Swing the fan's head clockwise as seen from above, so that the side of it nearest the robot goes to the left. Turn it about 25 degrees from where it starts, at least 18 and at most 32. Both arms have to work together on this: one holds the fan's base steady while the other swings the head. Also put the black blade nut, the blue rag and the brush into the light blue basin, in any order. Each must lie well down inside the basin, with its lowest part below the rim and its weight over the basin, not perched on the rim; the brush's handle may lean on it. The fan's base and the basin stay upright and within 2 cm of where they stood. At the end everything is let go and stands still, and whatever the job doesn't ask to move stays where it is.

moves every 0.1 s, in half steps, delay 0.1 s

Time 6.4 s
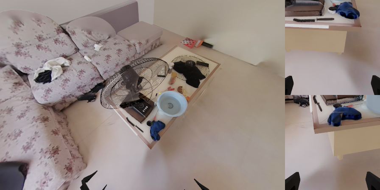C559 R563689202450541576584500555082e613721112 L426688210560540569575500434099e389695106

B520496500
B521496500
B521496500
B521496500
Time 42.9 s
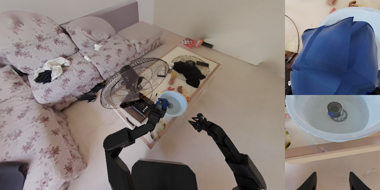C559 R589688298458568560582500557040e655679210 L529671322537561570588501453067e444652256

R432508482500490498500 L446482479510496495500
R440508484500492498500 L452482476510498495500
R436508484 L447478471511500493500
R414508478498492498500 L427476467513498493500
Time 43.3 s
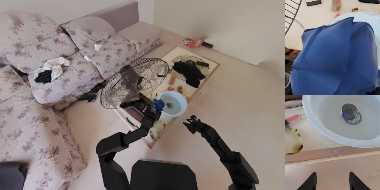C559 R578689296457569558580500559040e651682215 L519666317539554575589500454066e433653250

R436504480500490498500 L446486479508496495500
R440502484500492498500 L454486476508498495500
R436502484 L451478472511500493500
R414502478500492498500 L425476467511498493500
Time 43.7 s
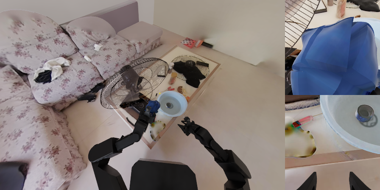C559 R567690293456570556579501561040e645684220 L509662313540546580589501455066e423655242

R434498482502490498500 L444484479508496495500
R443494487502492496500e477484532 L452484480508496495500e464514455
R439496488502496496500e469480539 L449478475511500493500e459514448
R418494479504492496500 L427476472513496493500
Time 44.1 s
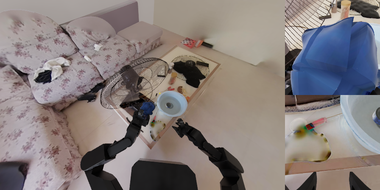C559 R557691290455571553578502563040e640686225 L499659309541540582590500456066e415656234

R438498481502492498500 L440482483508494495500
R440496483502492498500 L450480483508496495500
R438496486502494498500e463482537 L448478477509500493500
R418496479502492498500e450478547 L421474475512494495500
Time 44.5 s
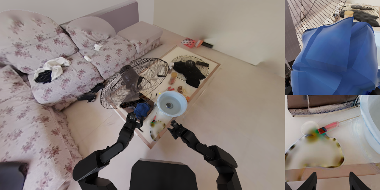C559 R546692287455572553577501564040e633686230 L489655305542531586590499457066e408656223

R440498481500492496500 L438482485508492497500
R440496483502492498500 L450482484506494499500
R436500486502494496500 L448476481508494497500
R418500479502492496500e440476543 L424470479510488497500
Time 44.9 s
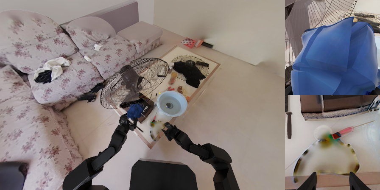C559 R533692284453573551575501567040e625683237 L477650301540523589591499459066e401653211

R445500489e463470533 L445480487506490499500
R451504494502494496500 L451482486506492499500
R440512497 L444476485508492497500
R421518495498496496500 L422470483508486499500e482470431
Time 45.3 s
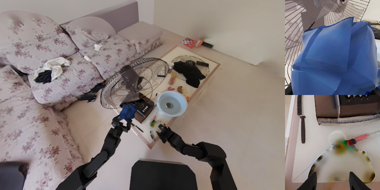C559 R524691281452573550572501569040e618681242 L468646299536517592593499463066e397650202

R448512501499496494500e454476526 L445476489506490499500e488482455
R455516510499496492500e460470526 L449482493506492497500
R449522517497496490500 L439476491508490495500
R433532516493496491500 L411468490508484499500
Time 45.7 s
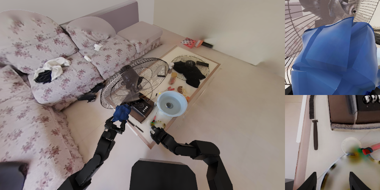C559 R511694279451574547570501572040e607679247 L458640296532510594595499468066e394645192

R450524507495496492500 L437474494506488501500
R457524518495496490500 L440480498504488500500
R454528524495494490500e453474518 L441476495508492497500
R450532528495498490500e447474517 L427474494506488499500
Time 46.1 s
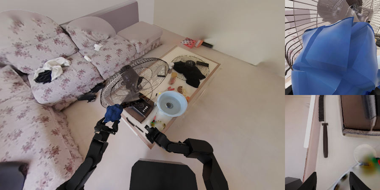C559 R500698280452577541566502575040e597678249 L447635294528504596596500472066e393638183

R460528520497496488500 L431476496504486500500
R468526519497498492500 L449484497504490498500
R476522520497500492500 L461490495502492498500
R482518518497500492500 L464492497502492500500
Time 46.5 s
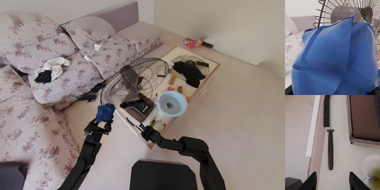C559 R493702282453580538564501577040e590676251 L438630293523499597597499477066e393633177

R483514516499498494500 L470494499
R487512513 L472496499
R489512513 L470494499500494500500
R487512509499500494500e481480508 L470494499502492500500
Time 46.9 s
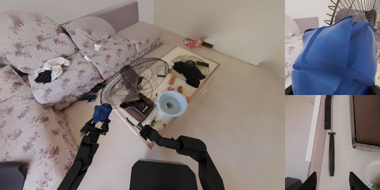C559 R490705284454581536563501578040e587676251 L435629293521497598598500479066e394631175

R485512507497498494500e479478508 L472496499502494500500
R489508513501498494500 L476496498
R495506512 L478498500
R499504508 L484498499
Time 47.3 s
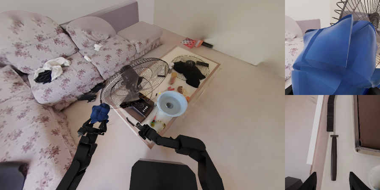C559 R488706285454582534561501579040e585674252 L432627293520495598598500480066e394629174

R497502506 L488500499
R497502506 L488500499
R498502504 L488500499
L488500499
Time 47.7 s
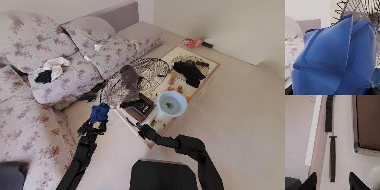C559 R487707286455582535562500579040e584673252 L431627293519495598598500481066e394629174

L490500499
L494500501
hold
hold
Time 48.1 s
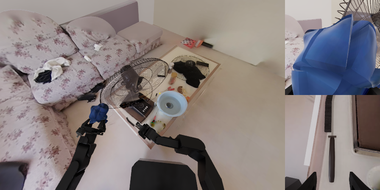C559 R488707286456583535562500579040e584673252 L430627292518496598598500482066e394629173

hold
hold
R490514505505502508494 L525510488492504501500
R483530512511502515494 L552520475484510503500
R492534505507502507500 L550512475490512505500
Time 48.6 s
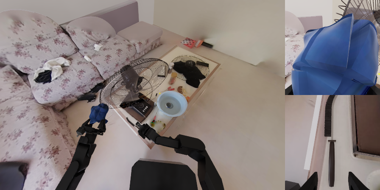C559 R486706287452579538562500578036e584674252 L431630292518501598598499482066e394629173

R496546500503502506500 L558508479490512503500
R489536511511502513500 L564516480484512503500
R491546511509502515500 L588516476484520503500
R498540502503502508500 L569510486492516501500
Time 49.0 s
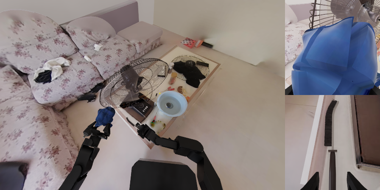C559 R482712289445571544562500578034e583679250 L440633288523513596597500476066e394629173

R505532506502504502500 L570508494494514501500
R499522510506502503500 L576514495490512505500
R499532508504502504500 L600512495492516503500
R500530502 L578500493496514500500
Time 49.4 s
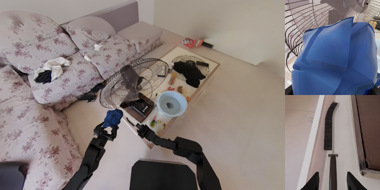C559 R481716291442567546562500578034e583683249 L450639287527525593596500472066e393635179

R498528500 L574490497500514502500
R492524503 L571498504495508507500
R492530505 L601502509494516501500
R496524500 L581498503500516498500
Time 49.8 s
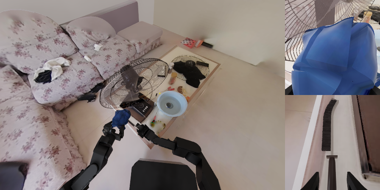C559 R480720292442566547563500578034e582685248 L461641288530533590595501468066e394645192

R500522502 L567502504496510500500
R500520502 L565506508492506505500
R498524500 L601502511494516503500
R498520496 L573502506496512502500e535526575
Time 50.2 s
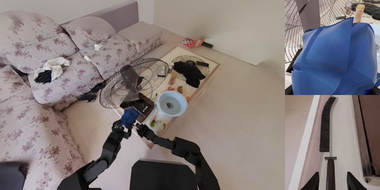C559 R479722293442567547563500578034e581685248 L473645290533540586593500464066e399652207

R500518496 L565496506496510502500e536520569
R502518498 L567502512494508503500
R502520496 L592504516492512503500
R501518494e500500500 L563500510496508502500
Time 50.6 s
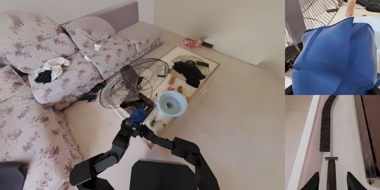C559 R479724293442567547563500578034e580686247 L485648291535548581591500460066e406655221

R502512496e500498502 L560496515496508502500
R502508496 L562504521492506505500
R502500504 L587506526490510505500
R502500504 L564502514494510503500
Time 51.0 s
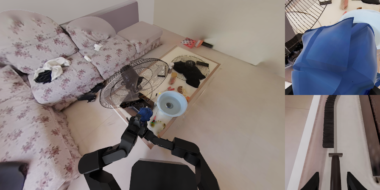C559 R479726291442567546562500578034e580686247 L496652295537555575590500456066e414655232

R504500504 L554500519496506502500
L557504527492504505500
L581506531490508505500e564472560
L562500519496508502500e544472540
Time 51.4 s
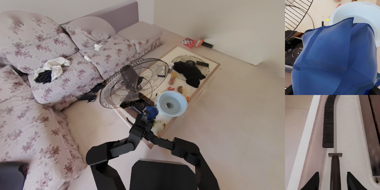C559 R479726292442567546562500578034e580686247 L506656299537562569588499453066e422654241

L550500524496504504500
L557508531494502505500
L577510535492502505500
L558502521496502504500
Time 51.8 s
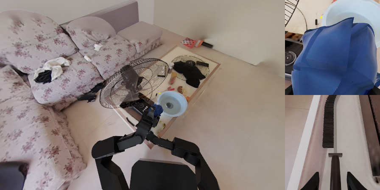C559 R479726292442567546562500578034e580686247 L516659304536567565588499452066e431651248

R500500500500500502494 L551500528498502504500e545468530
R500500500500500502494 L554504537496502504500e553466531
R500500498500500500488e498490504 L568508542493502507500
R498498498500500500488e499488506 L557502527496504504500
